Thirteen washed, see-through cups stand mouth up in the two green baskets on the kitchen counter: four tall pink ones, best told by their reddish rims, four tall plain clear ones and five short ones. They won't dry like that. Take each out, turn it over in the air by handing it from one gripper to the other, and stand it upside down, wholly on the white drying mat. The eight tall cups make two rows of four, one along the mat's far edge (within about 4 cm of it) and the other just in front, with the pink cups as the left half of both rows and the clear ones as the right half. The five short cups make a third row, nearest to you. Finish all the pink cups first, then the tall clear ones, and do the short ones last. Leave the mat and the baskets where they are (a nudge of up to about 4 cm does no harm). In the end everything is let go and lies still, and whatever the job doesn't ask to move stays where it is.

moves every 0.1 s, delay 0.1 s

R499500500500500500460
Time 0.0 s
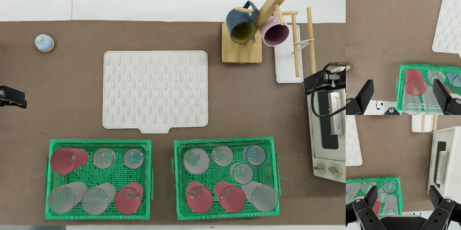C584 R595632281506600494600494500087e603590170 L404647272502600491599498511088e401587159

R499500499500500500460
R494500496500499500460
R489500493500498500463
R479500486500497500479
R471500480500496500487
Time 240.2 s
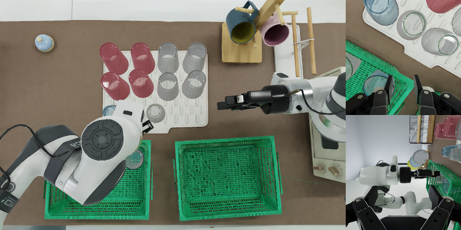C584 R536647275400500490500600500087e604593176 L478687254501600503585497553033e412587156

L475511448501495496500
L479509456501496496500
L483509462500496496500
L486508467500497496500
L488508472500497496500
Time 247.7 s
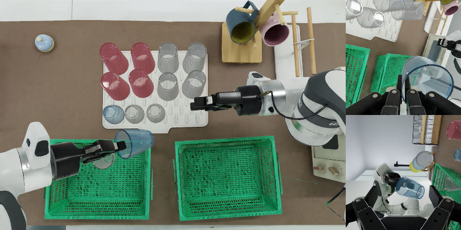C584 R516642274400499491499600502087e600591174 L477651249577560519554421529007e386586129

R477495505 L518495539509507478493
R477496505 L518496538509508478493
R478496506 L517496538509508477493
R480496506 L516496537509508479493
R485496507 L513497531507506485493
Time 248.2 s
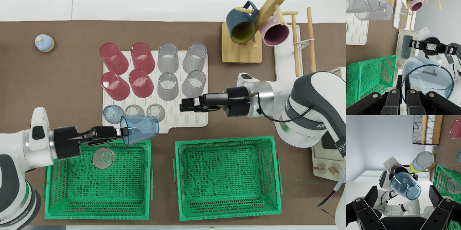C584 R508642273400499491499600501087e598591173 L481649259594530518527405515007e389585141

R487497508 L512497528507505487493
R488497508 L512495524506505487493
R488497508 L511494521506505487493
R489498508 L508496518505505491493
R489498508 L507497518505505491493
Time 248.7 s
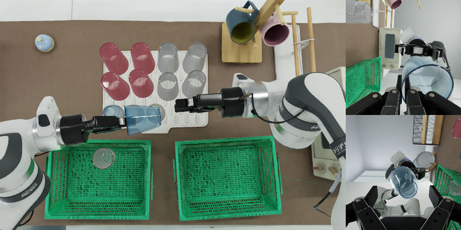C584 R505641273400500491500600502087e597591173 L484649265598510515509401507007e397585152

R490498509 L507496518505505490493
R490498509 L507497517505505491493
R490498509 L506500516505504492493
R490498509 L505500515504504493493
R491498509 L503499512503503495493
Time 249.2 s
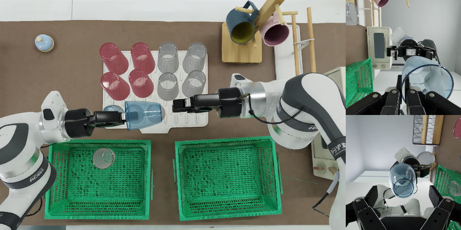C584 R504641272400500491500600502087e597591173 L485648268599497512497400502007e403587159

R492499509 L502499511503503497493
R493499509 L501498509502503498493
R493499510 L501497508502502499493
R493499510 L501497507
R493499510 L501498507
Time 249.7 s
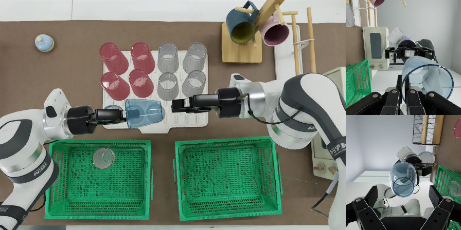C584 R504641272400500491500600502087e597592173 L486649269599493511493400501007e406588162

R493499509 L501498507
R493499509 L501498507
R494499508 L501498507
R495500507 L501498507
R496499507 L501499506
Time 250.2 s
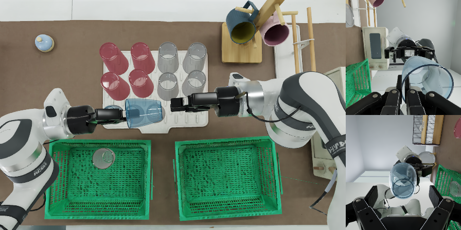C584 R503641273400500491500600501087e597592174 L486648270599493511493400500007e406588162

R497500506 L501501504
R498500504 L501502503
R500501503
hold
L499498499
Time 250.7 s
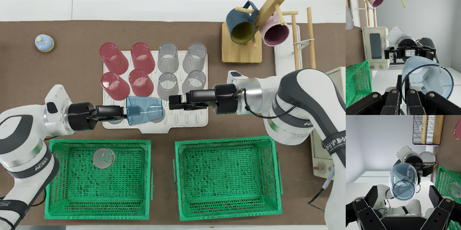C584 R502641274400500491500600500087e596593175 L486649271599493509493400499007e407589164

L499498498
L499498498
L499498498
L499498498
L499498498
L499498498
L499498498
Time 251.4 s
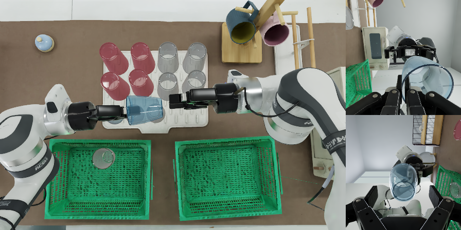C584 R502641275400500491500600500087e596593175 L486649271599493509493400499007e408589164

L499498498
R491499496 L499499498
R482498494500498500500 L499499498
R474498493 L499499498
R471499495 L500499498
R475500498 L500499498
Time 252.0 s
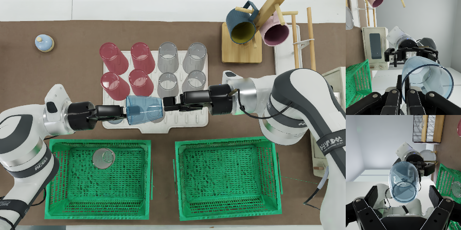C584 R497640273401500488500600500087e595593176 L486648271599493509493400499007e408589164

R481499501 L500499498
R490499503500501501460 L500499498
R497499504500501501460 L500499498
R500498504500501501460 L500499498
R501498503500501501460 L500499498
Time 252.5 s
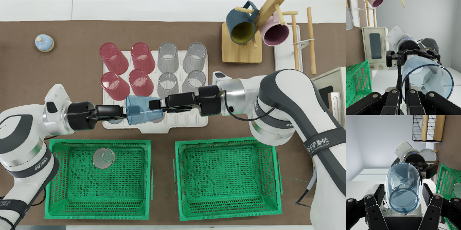C584 R492641272401501487501600500064e593593176 L486648271599493509493400499007e408589164

R502498503500501501460 L500499498
R503498503500501501460 L500499498
R503498503500501501460 L500499498
R504498503 L500499498
R505498503 L499499498499500500525
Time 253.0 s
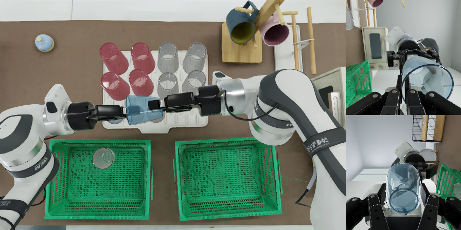C584 R492641272401501487501600500061e593594176 L486648271599493509493400499007e407589164

R505498503 L498499498499500500525
R508498503 L494499497500500500525
R510498503 L490501497500500500513
R510498502 L476503497
R509498501 L464506496
